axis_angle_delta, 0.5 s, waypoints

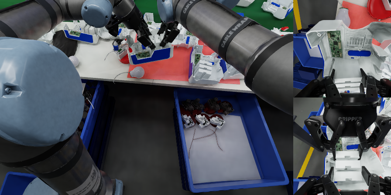R 613 59 193, -24 45 -86, 96 25 -13, 68. L 602 95 185, 0 -49 -87, 96 25 -14, 59. Camera 75 -10 755, 43 14 -89, 15 -99 -8

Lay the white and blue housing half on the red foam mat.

right position: -0.3 0.4 -0.9; rotation: -0.13 0.98 0.14 0.1; gripper: 6.8
left position: 0.0 0.0 0.0; gripper: 1.9
